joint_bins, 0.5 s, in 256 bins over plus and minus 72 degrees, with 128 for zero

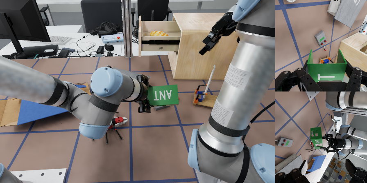R joints 63 -78 82 -40 -63 -271, 425 -307 347, -43 75 -51, -54 24 81, 88. L joints -131 -96 -135 8 90 -121, 329 -93 185, 54 -47 -70, 79 0 62, 80. Camera -168 -14 644, 76 -4 -65, -5 -100 -1

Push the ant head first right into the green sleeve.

141 150 139 136 149 122 255 166 98 126 206 78 165 115
